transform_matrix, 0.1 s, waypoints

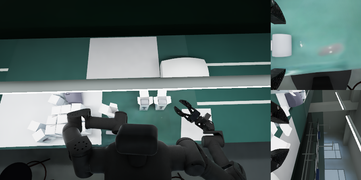R 329 -300 300, 68 74 0, 73 -68 -4, 55. L 163 77 86, -1 -7 -100, -99 11 0, 93. Camera 31 6 1362, 36 -1 -93, -3 -100 0
right matrix: 0.026 0.735 0.678 0.329 -0.025 -0.677 0.735 -0.300 0.999 -0.036 0.001 0.300; gripper: 0.055
left matrix: -0.107 -0.994 -0.006 0.163 -0.992 0.107 -0.066 0.077 0.067 -0.001 -0.998 0.086; gripper: 0.093

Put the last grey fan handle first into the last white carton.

right matrix: 0.023 0.731 0.682 0.329 -0.021 -0.682 0.731 -0.300 1.000 -0.031 0.000 0.299
left matrix: -0.108 -0.994 -0.008 0.165 -0.992 0.108 -0.069 0.077 0.069 0.000 -0.998 0.078; gripper: 0.080
